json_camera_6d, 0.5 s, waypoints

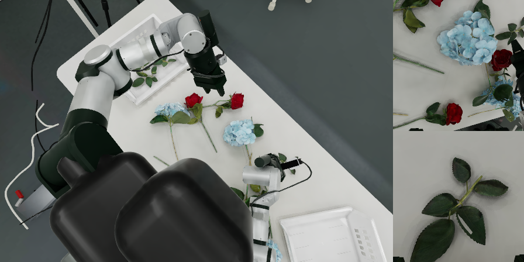R 359 157 969, 54 -1 84, 31 93 -18, 82. L 64 -146 796, 35 56 75, 79 26 -56, 50. Camera 1056, 0 -18 -98
{"right": {"position": [0.359, 0.157, 0.969], "rotation": [0.786, -0.355, -0.505, 0.306, 0.935, -0.181], "gripper": 0.082}, "left": {"position": [0.064, -0.146, 0.796], "rotation": [0.508, -0.788, 0.348, 0.787, 0.260, -0.560], "gripper": 0.050}}

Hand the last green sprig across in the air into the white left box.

{"right": {"position": [0.404, 0.148, 1.031], "rotation": [0.794, -0.346, -0.499, 0.296, 0.938, -0.180], "gripper": 0.083}, "left": {"position": [0.064, -0.146, 0.796], "rotation": [0.508, -0.788, 0.348, 0.787, 0.260, -0.560], "gripper": 0.050}}
